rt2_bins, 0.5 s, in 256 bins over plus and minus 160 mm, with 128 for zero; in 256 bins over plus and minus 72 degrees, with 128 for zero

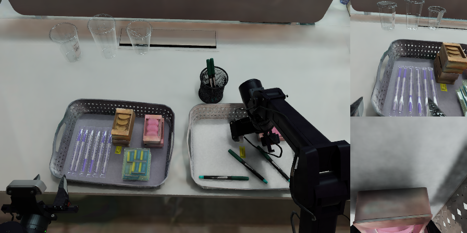R 447 -284 25, 14 -40 -91, 99 12 10, 52. L 230 303 160, 97 0 -25, 1 -100 6, 61. Camera 16 5 870, 49 0 -87, 3 -100 1

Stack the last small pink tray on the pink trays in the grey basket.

0 127 135 182 128 128 128 122 128 128 128 128 128 128 74
